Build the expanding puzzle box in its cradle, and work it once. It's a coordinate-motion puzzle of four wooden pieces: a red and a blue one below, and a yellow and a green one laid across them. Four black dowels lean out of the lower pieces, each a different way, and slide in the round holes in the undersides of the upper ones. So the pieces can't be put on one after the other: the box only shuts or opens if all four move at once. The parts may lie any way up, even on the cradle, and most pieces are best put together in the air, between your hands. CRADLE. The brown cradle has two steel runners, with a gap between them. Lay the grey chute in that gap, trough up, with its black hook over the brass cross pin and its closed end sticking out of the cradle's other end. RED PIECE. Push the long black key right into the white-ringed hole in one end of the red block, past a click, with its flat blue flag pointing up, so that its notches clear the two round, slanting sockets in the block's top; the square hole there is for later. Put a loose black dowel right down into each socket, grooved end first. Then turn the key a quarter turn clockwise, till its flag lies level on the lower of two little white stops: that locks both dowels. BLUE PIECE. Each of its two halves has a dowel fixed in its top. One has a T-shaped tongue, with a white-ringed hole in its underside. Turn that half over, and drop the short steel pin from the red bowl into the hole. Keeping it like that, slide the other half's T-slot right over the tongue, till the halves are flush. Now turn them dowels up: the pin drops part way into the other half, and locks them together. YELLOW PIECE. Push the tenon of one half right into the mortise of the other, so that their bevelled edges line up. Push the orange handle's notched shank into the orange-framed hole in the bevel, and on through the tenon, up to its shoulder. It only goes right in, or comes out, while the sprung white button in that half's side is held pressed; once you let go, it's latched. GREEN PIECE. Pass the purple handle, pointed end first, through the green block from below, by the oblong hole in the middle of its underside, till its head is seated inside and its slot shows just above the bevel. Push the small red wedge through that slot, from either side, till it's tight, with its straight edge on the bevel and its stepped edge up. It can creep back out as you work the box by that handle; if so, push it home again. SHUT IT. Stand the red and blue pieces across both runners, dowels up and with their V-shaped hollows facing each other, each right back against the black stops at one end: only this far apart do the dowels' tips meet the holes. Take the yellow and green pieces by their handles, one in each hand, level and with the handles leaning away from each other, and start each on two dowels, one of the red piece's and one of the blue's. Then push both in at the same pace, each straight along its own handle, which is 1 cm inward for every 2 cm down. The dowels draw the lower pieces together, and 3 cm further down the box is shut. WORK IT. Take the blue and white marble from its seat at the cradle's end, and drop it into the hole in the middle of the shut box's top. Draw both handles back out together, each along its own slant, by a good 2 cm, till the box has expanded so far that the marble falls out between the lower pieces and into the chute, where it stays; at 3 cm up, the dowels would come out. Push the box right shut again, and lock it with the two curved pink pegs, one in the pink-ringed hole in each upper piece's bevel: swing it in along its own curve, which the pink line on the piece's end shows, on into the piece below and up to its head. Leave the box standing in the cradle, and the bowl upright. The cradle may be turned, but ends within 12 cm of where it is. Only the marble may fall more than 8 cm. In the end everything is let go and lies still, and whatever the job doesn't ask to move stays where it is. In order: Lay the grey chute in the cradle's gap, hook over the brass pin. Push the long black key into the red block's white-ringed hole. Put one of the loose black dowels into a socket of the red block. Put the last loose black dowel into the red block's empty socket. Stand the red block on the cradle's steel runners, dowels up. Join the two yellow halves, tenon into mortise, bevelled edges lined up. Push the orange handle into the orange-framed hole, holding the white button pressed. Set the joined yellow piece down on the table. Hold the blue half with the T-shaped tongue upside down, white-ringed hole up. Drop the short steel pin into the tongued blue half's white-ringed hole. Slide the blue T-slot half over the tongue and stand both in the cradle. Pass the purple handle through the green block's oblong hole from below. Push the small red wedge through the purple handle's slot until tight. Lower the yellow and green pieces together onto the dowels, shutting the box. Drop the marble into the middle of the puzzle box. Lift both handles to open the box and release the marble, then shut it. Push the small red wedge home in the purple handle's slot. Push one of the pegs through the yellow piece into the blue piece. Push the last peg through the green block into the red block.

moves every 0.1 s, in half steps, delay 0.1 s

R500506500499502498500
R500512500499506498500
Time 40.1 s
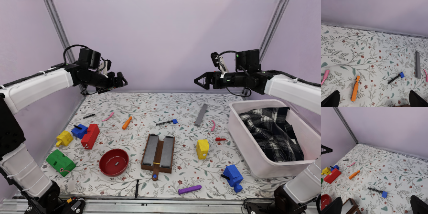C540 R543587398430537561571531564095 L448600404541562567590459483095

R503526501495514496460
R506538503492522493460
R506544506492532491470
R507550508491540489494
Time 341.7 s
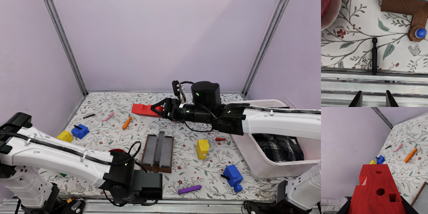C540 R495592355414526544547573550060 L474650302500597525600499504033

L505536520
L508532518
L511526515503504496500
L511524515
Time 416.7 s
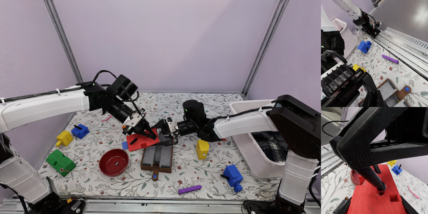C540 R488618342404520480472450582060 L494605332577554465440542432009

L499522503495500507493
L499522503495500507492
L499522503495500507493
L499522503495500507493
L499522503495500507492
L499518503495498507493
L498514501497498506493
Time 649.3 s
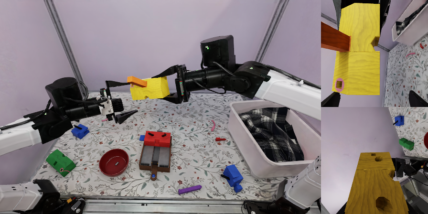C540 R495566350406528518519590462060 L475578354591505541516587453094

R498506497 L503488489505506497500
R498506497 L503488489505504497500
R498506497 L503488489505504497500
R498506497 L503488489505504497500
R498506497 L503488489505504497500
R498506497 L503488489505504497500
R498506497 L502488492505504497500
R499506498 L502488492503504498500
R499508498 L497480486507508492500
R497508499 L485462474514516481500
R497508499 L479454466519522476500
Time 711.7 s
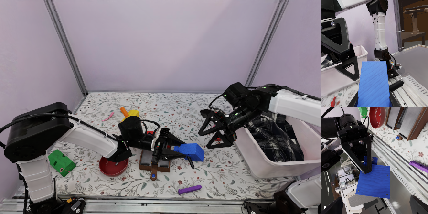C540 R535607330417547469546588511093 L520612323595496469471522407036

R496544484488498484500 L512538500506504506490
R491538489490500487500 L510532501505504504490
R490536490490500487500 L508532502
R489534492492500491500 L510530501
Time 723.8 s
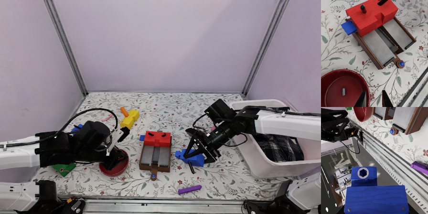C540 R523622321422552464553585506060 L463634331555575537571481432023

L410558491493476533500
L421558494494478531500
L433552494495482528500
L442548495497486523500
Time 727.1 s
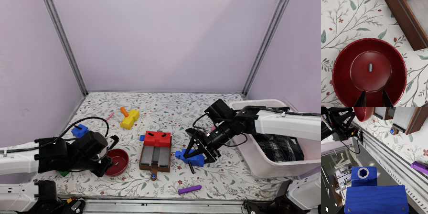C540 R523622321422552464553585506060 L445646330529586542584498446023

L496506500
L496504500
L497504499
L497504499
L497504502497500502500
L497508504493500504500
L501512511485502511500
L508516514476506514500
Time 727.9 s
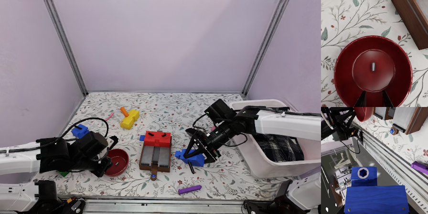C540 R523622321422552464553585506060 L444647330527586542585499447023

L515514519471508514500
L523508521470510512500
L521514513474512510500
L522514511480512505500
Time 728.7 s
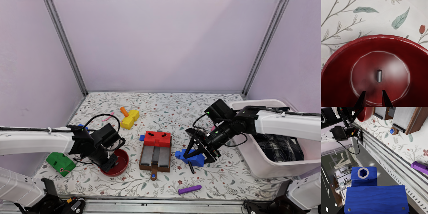C540 R523622321422552464553585506060 L444656335512597523585502447023

L521506509499504494500
L518508508499504494500
L517508506499504494500
L514510504497504495500
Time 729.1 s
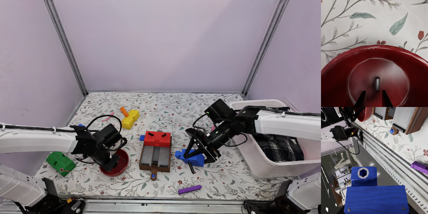C540 R523622321422552464553585506060 L446658336513596523584501446023

L509512500495504496500
L506510499496504497500
L503510496496504497500
L502508495495504498500
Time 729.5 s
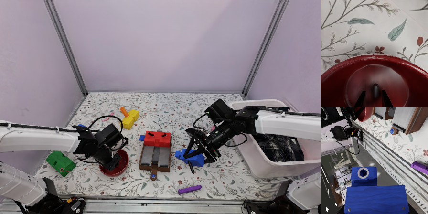C540 R523622321422552464553585506060 L447659337515596524584501446023

L501506493495504498500
L501504493495504498500
L502504492495504498500
L501504493495504498500
L501504493495502498500
L500504491495504498500
L500504491495502498500
L500504491495502498500
L502504492495504498500
L501504493495502498500
L501504493495502498500
L501504493495502498500
L501504493495502498500
L500504491495502498500
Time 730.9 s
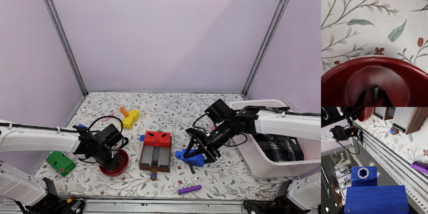C540 R523622321422552464553585506060 L447659337515596524584500446023

L500504491
L501504493
L500502496
L500502496
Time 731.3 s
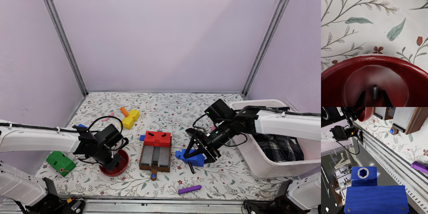C540 R523622321422552464553585506060 L447659337516596523584499446023

L500502496
L500502496
L500502496
L500502496
L500502496
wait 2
L499500498498502501478
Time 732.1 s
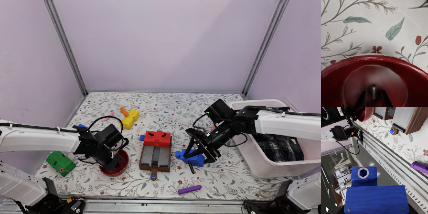C540 R523622321422552464553585506060 L447660337516596522584498445023

L497500499499502503478
L497500499499500503490
L497500499501500502495
L497500499498500501495
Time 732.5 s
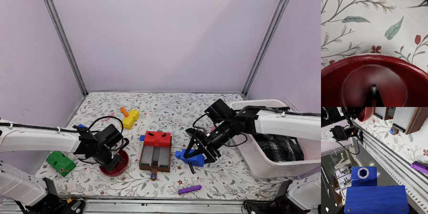C540 R523622321422552464553585506060 L447660337516596522583498445006

L497500499498500501495
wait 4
L497492499
L497486499
L496468497
L499448498
R497500504503500501490 L505424502496494497495
R496500505506498499490 L516404507496490493495
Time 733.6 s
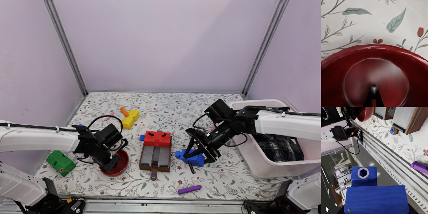C540 R523622321422552464553585506060 L446659335514597519583499445006

R490498510515498498490 L524402510489484488495
R485500515523498496490 L524408502480476488495
R480504522536500494490 L529420498470470487495
R474508528545500491490 L534428495462464485495
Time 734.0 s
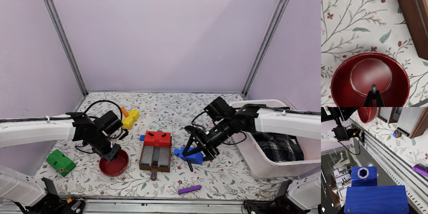C540 R521620322422552466552585512060 L450645338518597516586492450006

R472510536554502490490 L536436494457460485495
R468506545560502492490 L537436493455458484495
R468506553564502492490 L539432492455458481495
R463504557567504492490 L542430493454458480495
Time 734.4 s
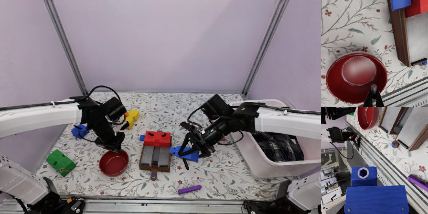C540 R517620324425561475554579530060 L455636339523597502592479468006

R462502560568504494490 L541430491454458480495
R462500560568504494490 L543430490453458481495
R462496563571504495490 L544430489453458481495
R461492565571504497490 L545428491453458481495
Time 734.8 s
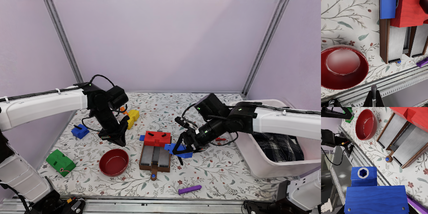C540 R513620329428568491556566550060 L461627340533594488594466491006

R459490566571504497490 L545426491453458481495
R460486568572506498490 L545424491453458481495
R458482569572506498490 L545424491453458481495
R458478569573506500490 L545422491452458479495
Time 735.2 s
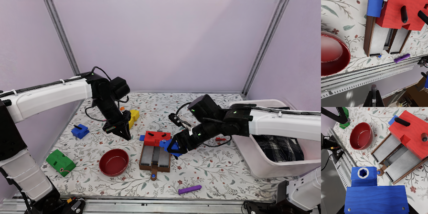C540 R508620333430571507556548568060 L468619341544587478590459516006

R458474569573506500490 L546422492452458479495
R458472572574508502490 L549420493452458479495
R458468572574508502490 L550420495449460478495
R458464572575508504490 L551418497449460478495
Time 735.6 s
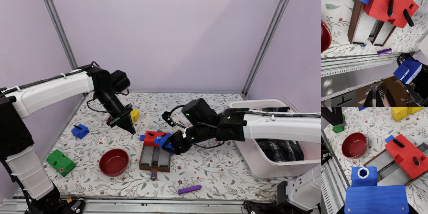C540 R504620338432570522555529579060 L473612342554579472582457537006

R459464571574508505490 L549418498449460478495
R462464567572508506490 L547420499452460479495
R473468554558510505490 L537434497462470482495
R476472552555510504490 L534442504468472484495
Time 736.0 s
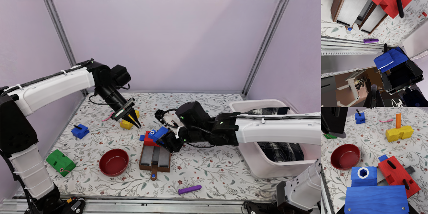C540 R498618343431562538552505585060 L479603342565569468570462560006

R479478548557512503490 L533446509473476481495
R485482543548512503490 L528452509481480483495
R487486539543512503490 L523464512484484484495
R493484536540512503490 L518476511485488485495
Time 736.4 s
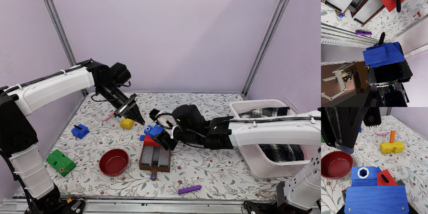C540 R494616348431553549551487585060 L483600344572561467560468573006

R495482532535512506490 L513480507489490488495
R499486526528512505490 L509490504491494491495
R503490521522512506490 L505496502493496492495
R503490521519512505490 L504498503495498491495
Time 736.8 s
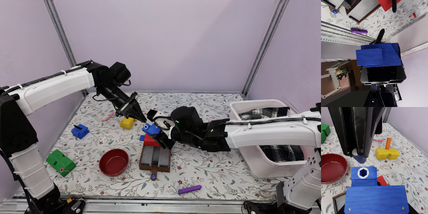C540 R492615350431547555550475583060 L485599346575558469555470578006

R504492519516512505490 L504500503496500493495
R505496518514512504490 L504496503496500493495
R508496514512514505490 L505496502498500492495
R508494514510514506490 L504496500496500493495
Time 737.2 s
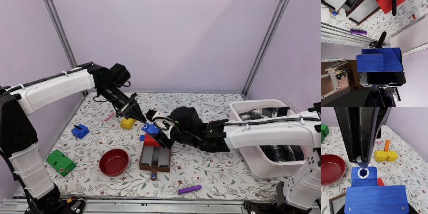C540 R491615351431545556549472583060 L484600347576558469554470578006

R508494514508514507490 L505496497496500493495
R508494514508512507490 L505490497496502493495
R507494512508512507490 L507490496496502493495
R508494514508512507490 L504488495496502493495
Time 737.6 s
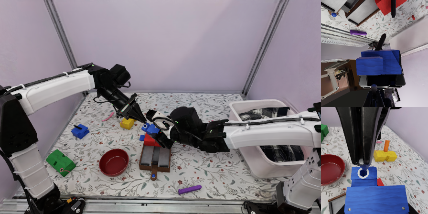C540 R491615351431545557549472582060 L484601347576557470554470579006

R508494514508512507490 L504488495496502493495
R508494514508512507490 L504488495496502493495
R508494514508512507490 L504488495497502495495
R508494514508512507490 L506488494497502495495
R507494512508512507490 L504490495
R505492509507510505490 L504490495
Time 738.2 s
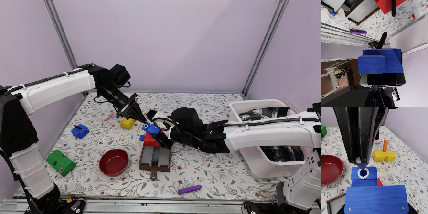C540 R492615352432543559551471581060 L484601347576557469554470579006

R501490506505506504490 L504490495
R500492504502504503490 L505490497
R502496503 L504490495
R501496502 L504490495
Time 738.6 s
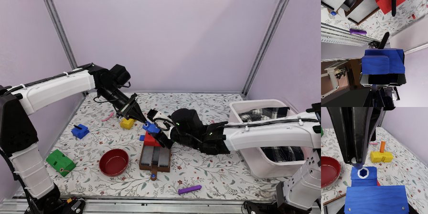C540 R492615352432542561553470579060 L484601347576556469554470579006

R501496502 L504490495
R501496502 L504490495
R502496503 L504490495
R501496502 L503490498
R501496502 L503492498
L502494499
L502494499
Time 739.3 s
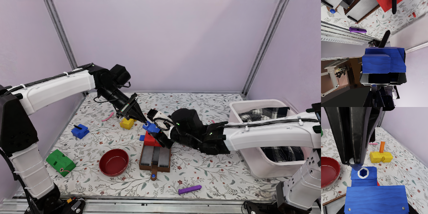C540 R492615352433541561553470579060 L485601347577555468554470579006

L502494499
L502494499
L502494499
L503496501
L501498502499500498495
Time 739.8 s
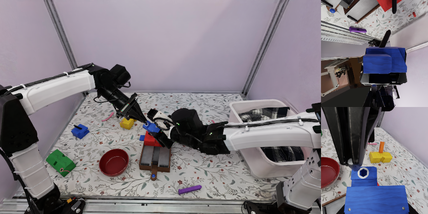C540 R492614353433541562554469579060 L485601347577555468554470579006

L500502504498500497495
L501506506497502495495
L499512510496502493495
L498516513496502493495
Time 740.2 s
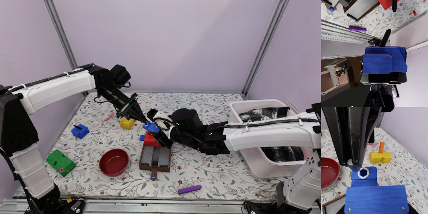C540 R492614353433541562554470579060 L485600347578554467554471579006

L499514510497502495495
L499516507497504495495
L498518505497504495495
L497516506497502495495
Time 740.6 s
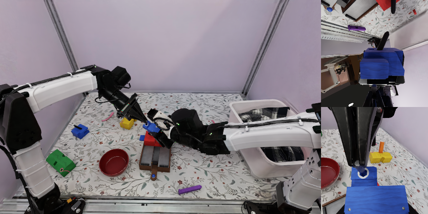C540 R492614353433541562554470579060 L485602348579551465554471579006

L496514505
L497510502
L498510501
L498510501
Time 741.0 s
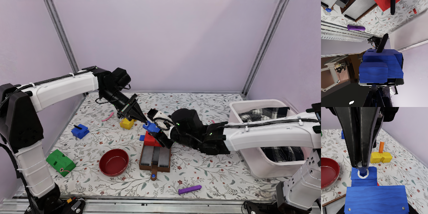C540 R492614353433541562554470579060 L485602349579550465554470579006

L498510501
L498510501
L497510499
L497510499
L497510499
L497510499
L497510499
L497508502
L497504502
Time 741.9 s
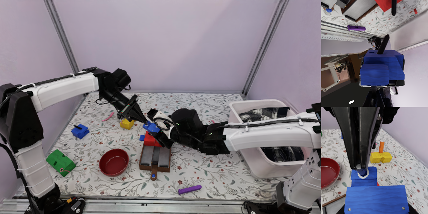C540 R492614353433541562554470579060 L485603349579549464554471579006

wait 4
L502500499
L503500498501500502495
L503502498502500503495
L503502498503498505495
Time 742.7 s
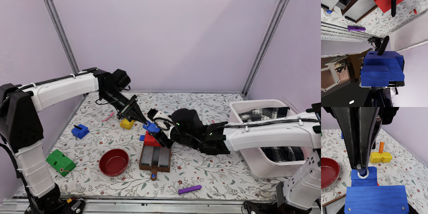C540 R492614353433541562554470579060 L484604349579549464554470579006

L504504500504498507495
L503506501505496509495
L500508504503496510495
L498510505503496510495
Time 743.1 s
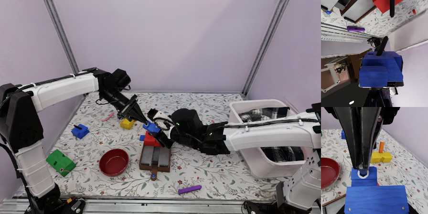C540 R492614353433541562554470579060 L485604349580549465554470579006

L498510505502496508495
L498512505502496508495
L498512505502498508495
L499514503502498508495
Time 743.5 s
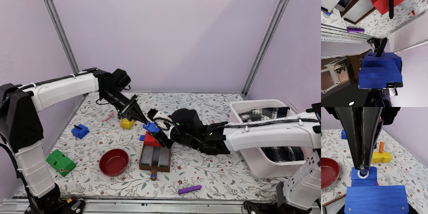C540 R492614353433541562554470579060 L485604350580550466553469579006

L499514503502498508495
L499514503502498508495
L499514503502498508495
L499512503502498508495
L499512503502498508495
L499512503502498508495
L499512503502498508495
L499512503502498508495
L499512503502498508495
L497510504501498506495
L498510505501498506495
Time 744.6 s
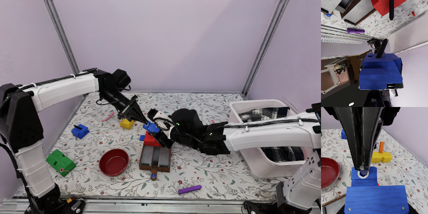C540 R492614353433541562554470579060 L485605350579551466553469579006

L498508505501498506495
L499508503501498506495
L497508504501498506495
L498508505501498506495
L498508505501498506495
L497508504501498506495
L498508505501498506495
L498508505501498506495
L498508505
L497508504
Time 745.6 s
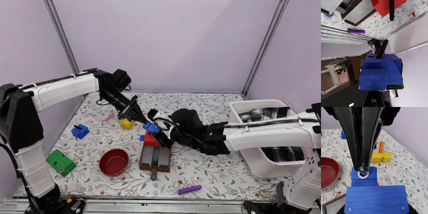C540 R492615353433541562554470579060 L485605350579551466554470579006

L497508504
L499508503
L499506503
L499508503
L497508504
L497506504
L499506503
L502508499
L502508499
L502508499503498505495
L502506499505498504495
L503502496506500503495
L503498494506500503495
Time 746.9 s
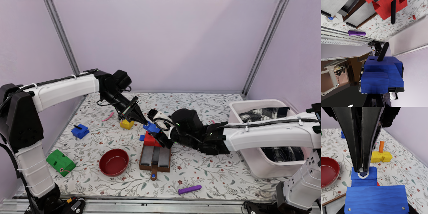C540 R493615353433541562554470579060 L485606350578553467554471579006

R498496501 L502498495506500503495
R497494502 L502496495505500502495
R497494502 L502496495505500502495
R497494502 L499498498505498502495
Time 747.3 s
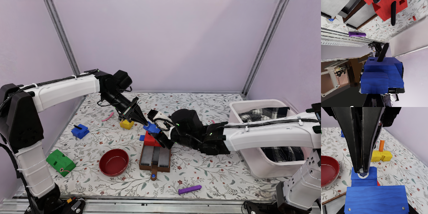C540 R493615352433542562554470579060 L485607350578554467554470579006

R497492502 L498498501505498502495
R497492502 L497498502505498502495
R495490503 L497496502505498502495
R495490503 L497496502505498502495
